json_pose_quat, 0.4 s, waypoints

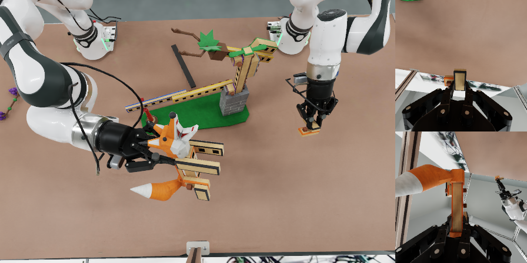R 729 -34 519, 29 96 -1, -93 28 -25, 31. L 569 428 277, 59 11 -80, -21 98 -2, 31. Camera 867 30 1046, -34 -1 -94, 2 100 -2
{"right": {"position": [0.729, -0.034, 0.519], "rotation": [0.615, -0.490, 0.513, 0.344], "gripper": 0.031}, "left": {"position": [0.569, 0.428, 0.277], "rotation": [0.318, -0.102, 0.942, 0.026], "gripper": 0.031}}

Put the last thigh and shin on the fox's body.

{"right": {"position": [0.734, -0.021, 0.507], "rotation": [0.597, -0.414, 0.559, 0.401], "gripper": 0.000}, "left": {"position": [0.582, 0.382, 0.314], "rotation": [0.361, -0.011, 0.932, 0.034], "gripper": 0.000}}
